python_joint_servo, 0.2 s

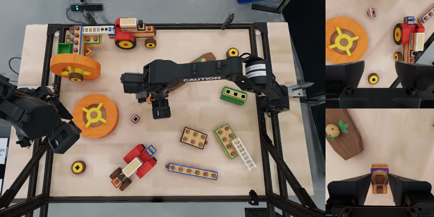R joints -1 131 114 -71 0 -8, 17 -9 80, 0 2 -100, -99 -12 0, 31. L joints -25 76 89 -85 -1 113, -108 224 279, -12 -29 -95, -72 -63 28, 51. Camera -172 -22 805, 20 0 -98, -1 -100 0
right.servo_j([-0.023, 2.286, 1.989, -1.245, -0.001, -0.147])
right.gripper.move(0.031)
left.servo_j([-0.435, 1.326, 1.556, -1.482, -0.013, 1.974])
left.gripper.move(0.051)

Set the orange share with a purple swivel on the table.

right.servo_j([0.079, 2.321, 1.927, -1.163, 0.001, -0.324])
right.gripper.move(0.000)
left.gripper.move(0.052)
